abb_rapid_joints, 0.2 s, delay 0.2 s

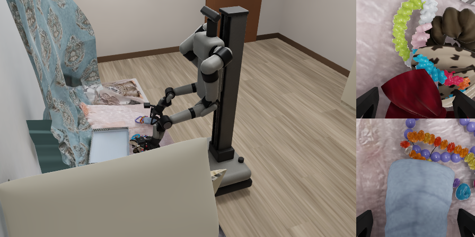R joints 47 0 4 -126 -7 47 0, 341 -213 13, 52 -12 -85, -22 -98 1, 78. L joints 23 -5 -3 -103 -5 56 -4, 466 115 16, 46 -13 -88, 2 -99 16, 68. Torso joints 471. Base. Camera 788 1516 1242, -29 -77 -56, -94 35 0
T_ROB_R: MoveAbsJ [47.2,0.2,4.0,-125.7,-7.3,47.4,0.0], vmax, fine, tool0;
T_ROB_R: g_MoveTo 77.9;
T_ROB_L: MoveAbsJ [22.8,-5.2,-2.7,-102.8,-5.4,55.7,-3.7], vmax, fine, tool0;
T_ROB_L: g_MoveTo 67.8;
Set_torso [471.1];
Set_base [0.0,0.0,0.0];

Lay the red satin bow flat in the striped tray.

T_ROB_R: MoveAbsJ [47.2,0.2,4.1,-125.7,-7.3,47.4,-0.1], vmax, fine, tool0;
T_ROB_R: g_MoveTo 71.0;
T_ROB_L: MoveAbsJ [22.8,-5.2,-2.4,-102.7,-5.4,55.6,-4.1], vmax, fine, tool0;
T_ROB_L: g_MoveTo 60.5;
Set_base [-0.2,0.0,0.0];
